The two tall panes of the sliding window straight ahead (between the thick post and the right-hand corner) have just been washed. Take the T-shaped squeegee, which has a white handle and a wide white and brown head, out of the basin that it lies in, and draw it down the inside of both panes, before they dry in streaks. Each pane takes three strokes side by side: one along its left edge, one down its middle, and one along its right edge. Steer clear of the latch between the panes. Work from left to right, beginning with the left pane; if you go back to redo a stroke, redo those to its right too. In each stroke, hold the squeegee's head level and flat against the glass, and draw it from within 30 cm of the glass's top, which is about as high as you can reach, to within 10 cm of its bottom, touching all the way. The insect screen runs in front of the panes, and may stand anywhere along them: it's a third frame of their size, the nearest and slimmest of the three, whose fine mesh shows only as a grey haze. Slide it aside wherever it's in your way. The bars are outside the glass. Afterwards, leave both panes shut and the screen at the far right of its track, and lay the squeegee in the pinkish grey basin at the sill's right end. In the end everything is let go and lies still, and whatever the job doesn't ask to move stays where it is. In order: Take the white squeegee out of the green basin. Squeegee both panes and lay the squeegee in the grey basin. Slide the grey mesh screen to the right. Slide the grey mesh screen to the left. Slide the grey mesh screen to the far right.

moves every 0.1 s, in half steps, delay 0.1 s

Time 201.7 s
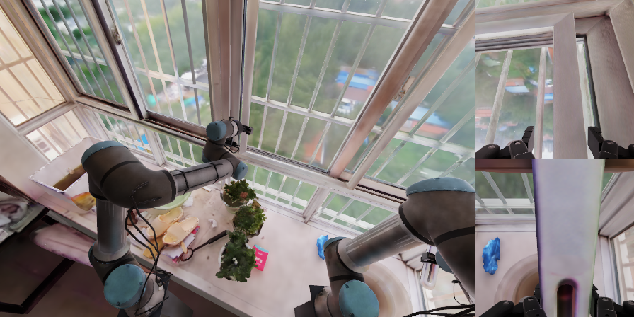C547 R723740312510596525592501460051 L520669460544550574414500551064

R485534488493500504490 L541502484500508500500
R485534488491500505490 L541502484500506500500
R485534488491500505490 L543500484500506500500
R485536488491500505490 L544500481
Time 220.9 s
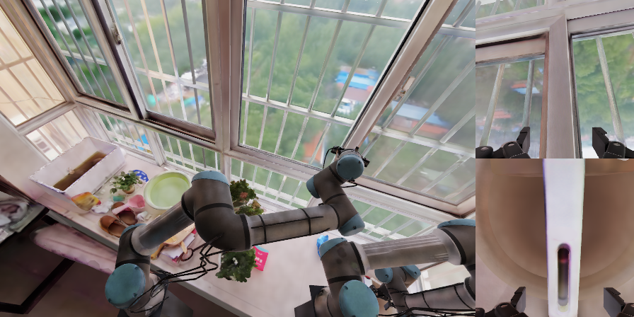C547 R699826283479592466591506460088 L629653401549551571418499557086

R497348499 L420378455
R497332499 L412366451
R497366499 L430390460
R497404499 L448422471
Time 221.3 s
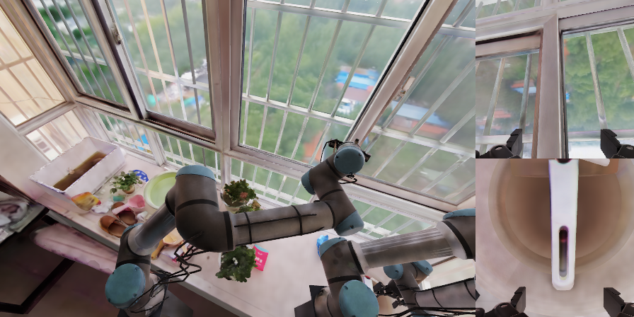C547 R699808283479592466591506460088 L620639396549550571418499557088

R497446499 L469454483
R498472501 L484474491
R500486500 L492486494
R500494500 L497490497
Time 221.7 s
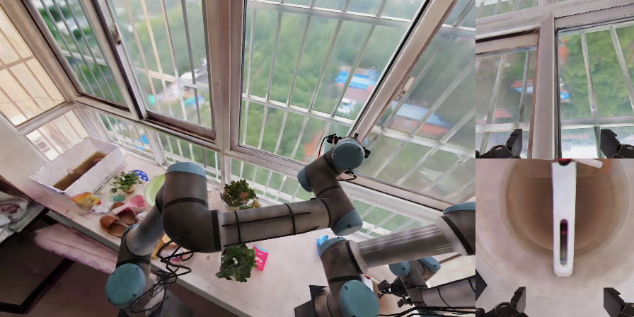C547 R699802283479592466591506460088 L616634394549550571418499557088

L497494499
L500496500
hold
hold
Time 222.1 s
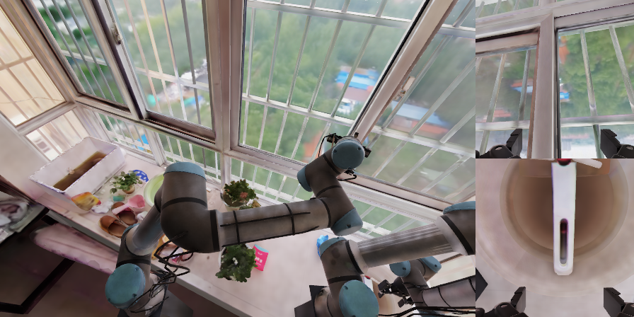C547 R699801283479592466591506460088 L616633394549550572418499557088

hold
hold
hold
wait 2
L500504500
